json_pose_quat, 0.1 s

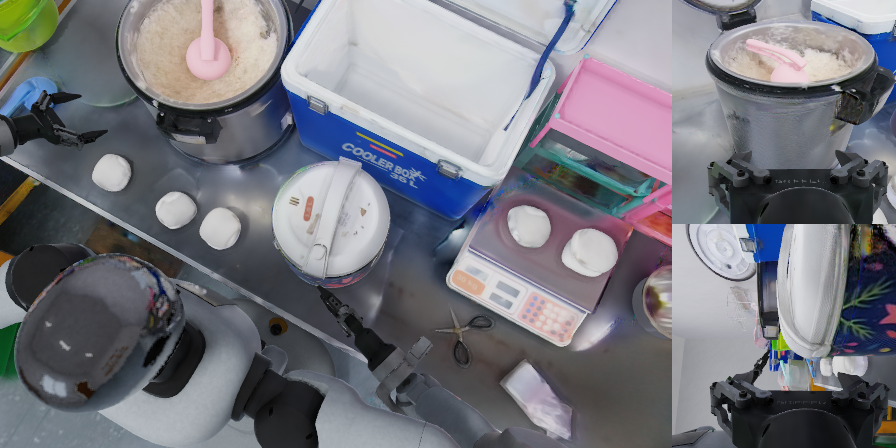R 212 -133 225, 31 95 -4, -1 -4 -100, 102. L 302 460 288, 75 -31 -58, -38 -92 1, 102. Camera 76 -245 1397, 23 12 -97, 48 -88 0
{"right": {"position": [0.212, -0.133, 0.225], "rotation": [0.683, -0.713, 0.115, -0.110], "gripper": 0.102}, "left": {"position": [0.302, 0.460, 0.288], "rotation": [0.091, 0.872, -0.171, 0.450], "gripper": 0.102}}

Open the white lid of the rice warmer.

{"right": {"position": [0.214, -0.127, 0.226], "rotation": [0.684, -0.712, 0.115, -0.110]}}
